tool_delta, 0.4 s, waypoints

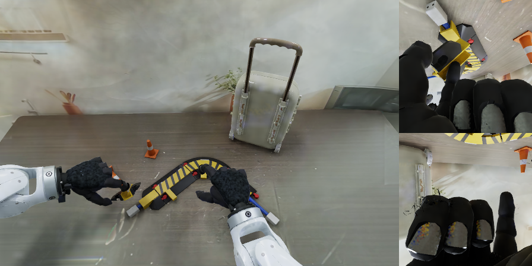R 1 570 330, -77 55 33, -14 35 -93, 42, tips -2 -134 202, 1 -182 195, 3 -134 103, 12 -132 88, 23 -131 82. L -249 595 309, 33 92 -22, 64 -4 77, 31, tips -34 141 187, -32 177 183, -32 128 99, -19 132 92, -5 139 85. Camera 700, -2 74 67, 100 2 0

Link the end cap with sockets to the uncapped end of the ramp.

R529476413547487523502t500500500i500500500 L421593507508451481469t500500500i500500500l500500500
